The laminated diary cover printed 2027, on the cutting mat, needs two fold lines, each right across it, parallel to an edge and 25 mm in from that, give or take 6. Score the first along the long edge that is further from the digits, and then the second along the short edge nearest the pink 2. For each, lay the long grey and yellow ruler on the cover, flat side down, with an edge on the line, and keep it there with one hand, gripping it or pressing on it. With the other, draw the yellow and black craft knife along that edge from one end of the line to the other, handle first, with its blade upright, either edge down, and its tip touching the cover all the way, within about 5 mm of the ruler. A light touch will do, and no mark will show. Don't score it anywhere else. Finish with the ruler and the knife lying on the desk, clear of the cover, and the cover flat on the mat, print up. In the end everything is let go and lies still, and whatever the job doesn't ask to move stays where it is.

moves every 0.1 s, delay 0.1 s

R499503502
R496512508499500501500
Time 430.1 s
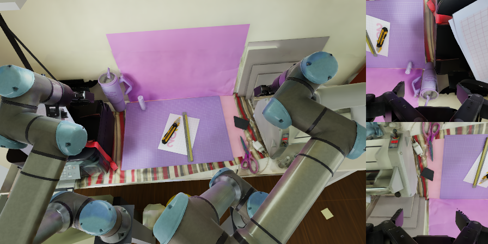C557 R575658383501587549400503496088 L395656377501586550400503496087

R490526517497499503500
R482541526495499505500
R472555531493498505500
R460567533492498505500
R447577531491498504500
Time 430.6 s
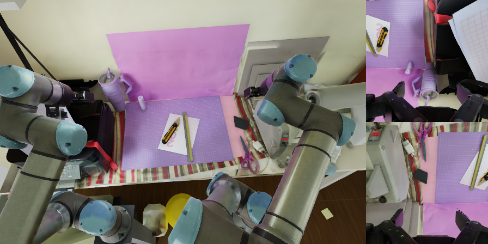C557 R565677394495591542400497494088 L395656377501586550400503496087

R435585525490498503500
R424591514490498502500
R417594501491498500500
R415593487492499499500
R417588474493499498500
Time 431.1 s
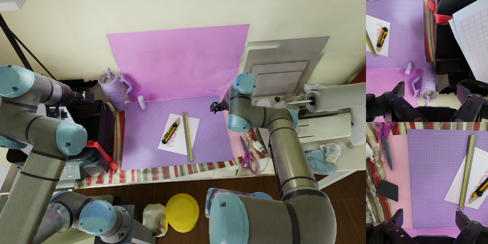C557 R536713398492595530400494492088 L395656377501586550400503496087

R424581463494499497500
R434572456495498497500
R446562454496498496500
R459550457497499497500
R471536465499500497500
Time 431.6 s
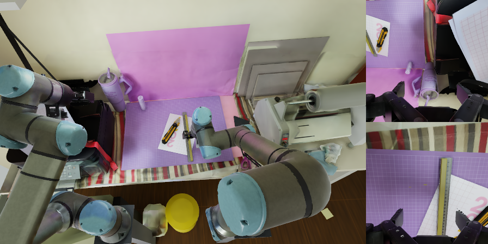C557 R504749378497598521400499490088 L395656377501586550400503496087

R484521477
R493509490
R498503498
hold
hold
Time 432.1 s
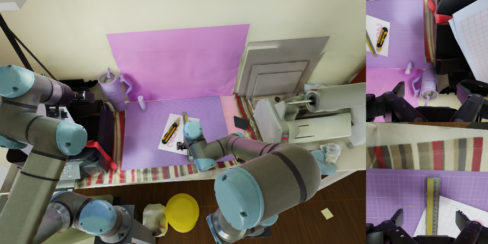C557 R500754372498598521400500491088 L395656377501586550400503496087

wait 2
L501501502500501500500
L504503506500504502500
L508507513501508504500
L513512520502512507500
L517516526502515509500
L522519530503519511500
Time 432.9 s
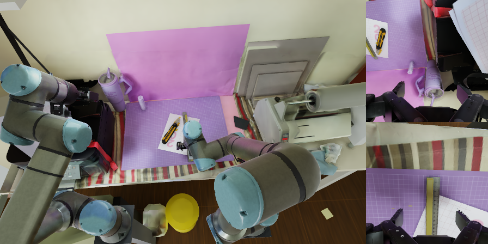C557 R500754373498598521400500491088 L398658382501586552400498507087

L525523533503522512500
L529526535504525514500
L532530536504526515500
L535532535505528516500
L537535533505529517500
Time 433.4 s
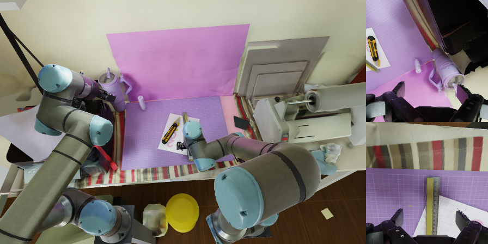C557 R500754373498598521400500491088 L411671399504583556414474545087

L538536530505530518500
L539537527505530518500
L538538524506529518500
L538538520506529518500
L536537516506528518500
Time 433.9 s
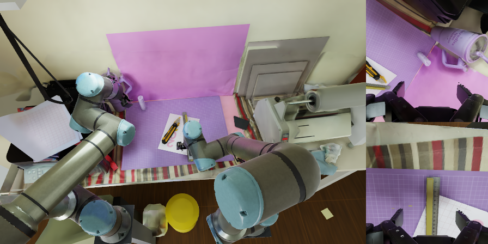C557 R500754373498598521400500491088 L428687412507580560454450573087

L534535513506527517500
L531533510506524516500
L528531507506522515500
L525527504505520513500
L521523502505517511500
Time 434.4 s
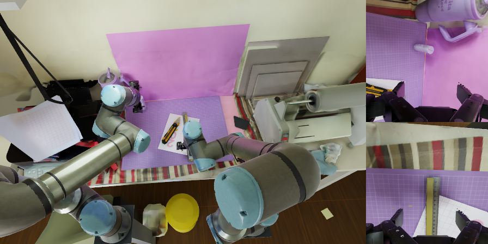C557 R500754373498598521400500491088 L441700416511577563494438578087

L517519501504514509500
L512514501503510507500
L507509501501506505500
L503504500500502502500
hold
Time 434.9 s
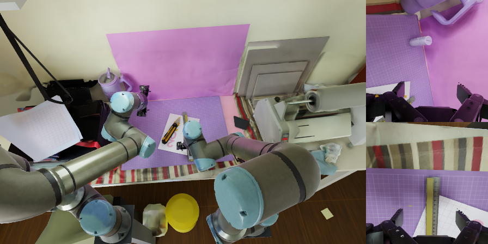C557 R500754373498598521400500491088 L447707417513576564515435574087

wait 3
L501501500500501501500
L503504501501503502500
L507509502502507504500
L510514502503510507500
L514518502504513509500
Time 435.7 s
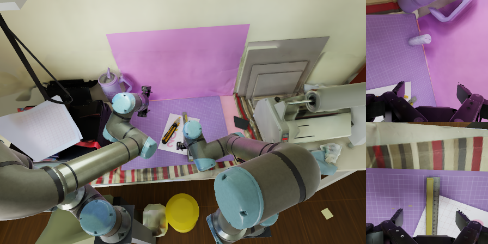C557 R500754373498598521400500491088 L449709418514575564521434573087

L516521501505516511500
L518524501506519513500
L519527500506521515500
L520529499507522516500
L520531497508523516500
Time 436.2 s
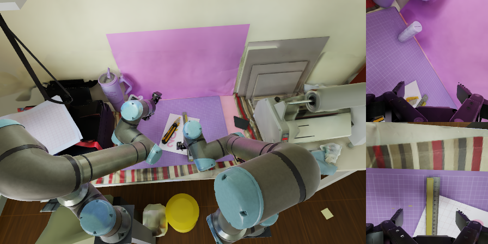C557 R500754373498598521400500491088 L457719418517573566552436557087

L520532495509524517500
L519532494510525518500
L518531492510525519500
L517531490510525519500
L515530488510525519500
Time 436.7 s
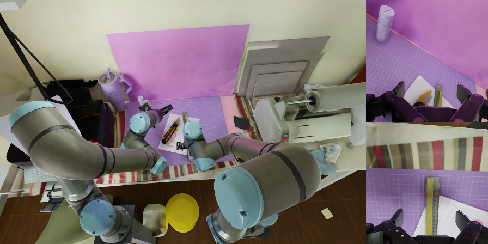C557 R500754373498598521400500491088 L466733416523570568584450523087

L513528488511524519500
L511526487511523518500
L510523487510521517500
L508521486509520516500
L507518487509518515500
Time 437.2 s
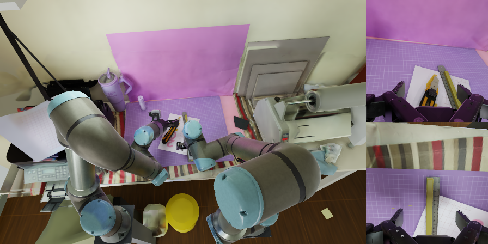C557 R500754373498598521400500491088 L471745410529567569596476483087

L505516488508516513500
L504513490507514511500
L502510492506511509500
L502508494505509507500
L501505496503505504500
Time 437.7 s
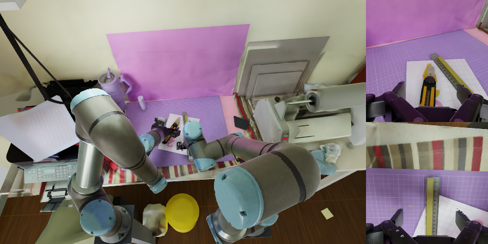C557 R500754373498598521400500491088 L474751406532565569592497460087

L500502498501502502500
hold
hold
hold
hold
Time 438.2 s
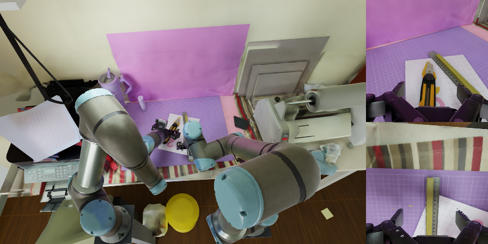C557 R500754373498598521400500491088 L474752405532565569591500457087

R500502500500499500460 L500503501500500500471
R500504501500499500460 L499506501500500500471
R499506501500500500460 L499509501500500500472
R499506501499500500471 L498509500500500500489
R500505501499500500486 L498508500
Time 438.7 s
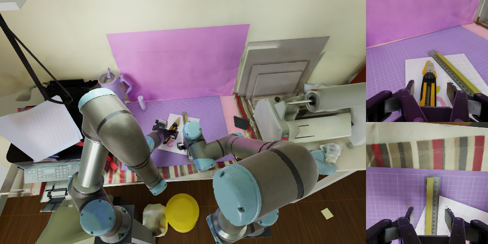C557 R499756373498598521400500490051 L473754405532564569591500458058

R500504501 L498507500
R500504501 L498507500
R500504501 L499507500
R500503501 L499506501
R500503501 L499505501
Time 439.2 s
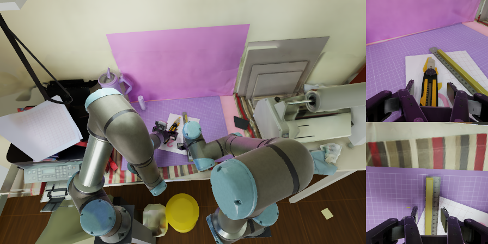C557 R499758373498598521401500490042 L473757405532564569591500458059

R500503500 L499505501
R500502500 L499504500
R500502500500500500492 L500503500500499500492
R500503500500500500492 L500503500500499500492
R500503500500500500493 L500504500500499500492
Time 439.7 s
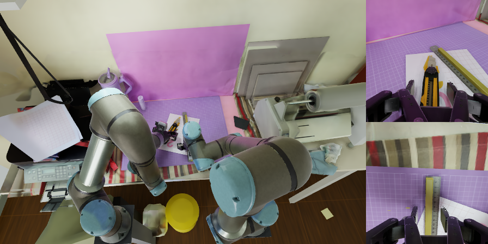C557 R499759374498598521401500490034 L473758405532564570591500458051

R500503499 L500504500
R500503499 L500503500
R500504499 L500503501
R500503500 L500504501
R500503500 L500504501
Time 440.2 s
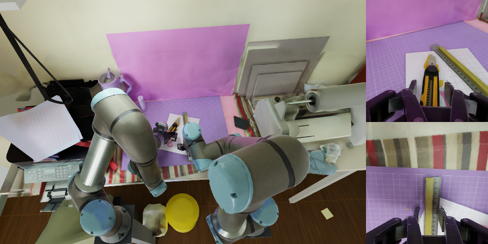C557 R499760374498598521401500490034 L473759405532564570591500458051

R500503499 L500504500
R500503499 L500503500
R501503499 L500504500
R501502500500500500466 L500502500500500500460
R501501500500500500466 L500502500500500500460
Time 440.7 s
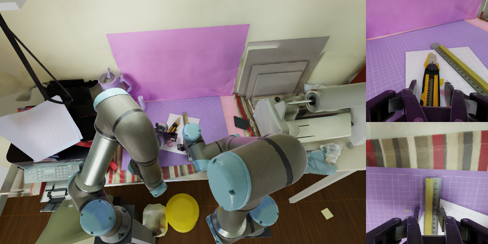C557 R499761374498598521401500490034 L472760405532564570591500458050

R501501500500500500467 L500501500500500500460
R501501500500501500482 L500501500500500500468
R500501500500501500488 L500501500500500500469
R500500500500501500488 L500501500500500500469
R500500500500500500488 L500501500500500500469
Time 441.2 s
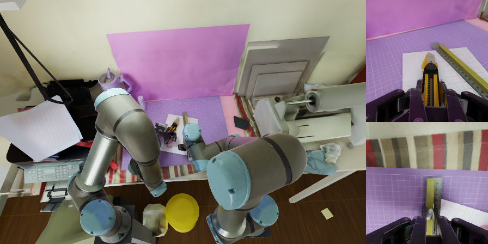C557 R499761374498598521400500491012 L472760405532564570591500459031

hold
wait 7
R500500499500500500518
R500500500500500500518
R500500500500500500518
R500500500500500500509
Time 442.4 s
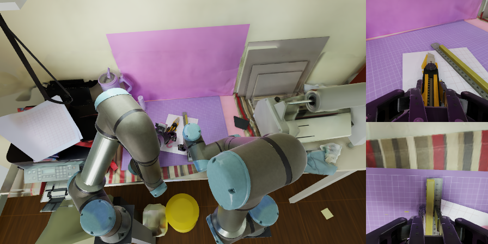C557 R499761373498598521400500490026 L472760405532564570591500459031

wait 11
R503499501
R506498501
R510498501500498500500
R510499501500496500500
R510500501500495500500
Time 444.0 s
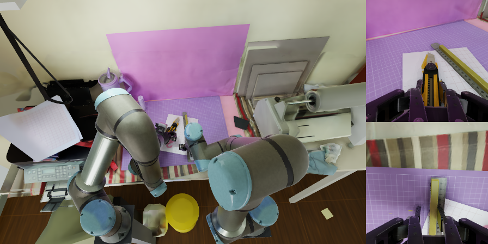C557 R501761374497598521401500489030 L472760405532564570591500459031

R509500501500495500500
R509500501500496500500
R508500501500496500500
R507501501500496500500
R506501501500496500500
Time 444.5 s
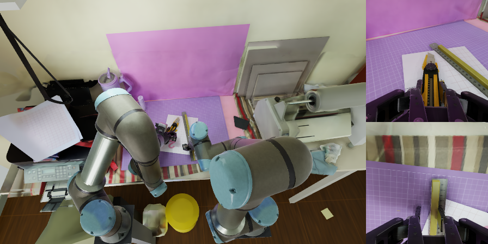C557 R505761375496598521402500481030 L473760405532564570591500458031

R506501501500497499500
R505500501500498499500
R505500500500498499500
R505500500500497500500
R505501500
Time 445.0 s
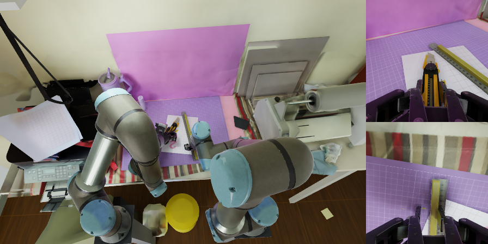C557 R507761375495598521403500477030 L473760405532564570591500458031

R504501501499498500500
R503500501
R503500500499498500500
R504500500
R502500500
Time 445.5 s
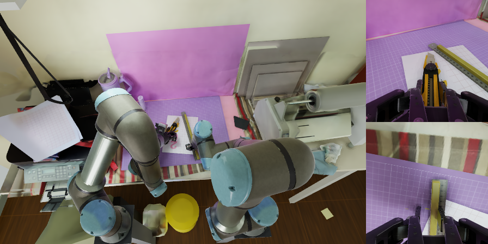C557 R509761376495598520403500475030 L473760405532564570591500458031

R502500501501498500500
R502500501
R503500501500497500500
R502500501500497500500
R502500501500497500500
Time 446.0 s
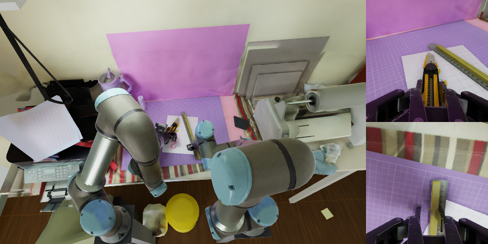C557 R510761376494598520404500471030 L473760405532564570591500458031

R502500502500497500500
R503501501
R502501501
R501500500500499500470
R500500500500499500470
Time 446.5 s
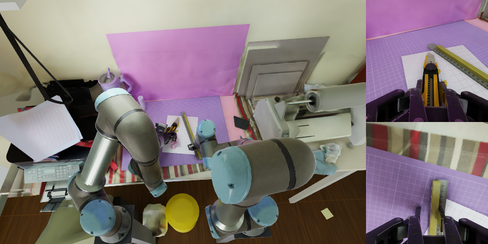C557 R511761376493598520405500468030 L473760405532564570591500458031

R500500500500499500471
R500500500500500500486
R500500500500500500488
R500500500500500500488
R500500500500500500488
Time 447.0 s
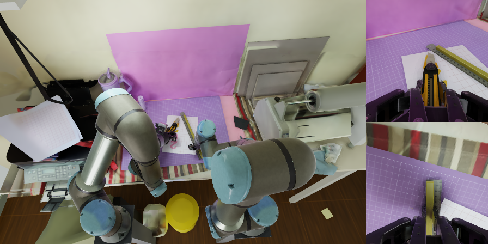C557 R511761376493598520405500468012 L473760405532564570591500458031

hold
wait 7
R500494503 L500493500
R501488506 L500486500
R501488508 L500480499
R501493507 L500481499
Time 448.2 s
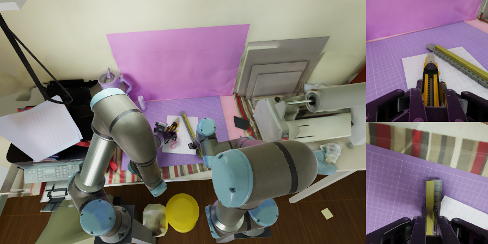C557 R511759377493598520405500468012 L473758405532564570591500458031

R500497507 L500482498
R501497506 L500482499
R500497506 L500482499
R501498506 L500482498
R500498507500498500490 L500483497
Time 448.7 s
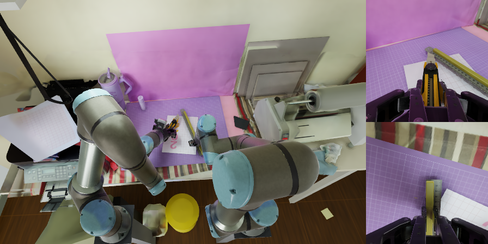C557 R511757380493598520405500468012 L473750404532564570591500458031

R501499507 L500482497499499499490
R500499507500497500490 L500482497
R500499507 L500482497
R500499506500497500490 L500484496499499499490
R500499506500496500490 L500483496498498498490
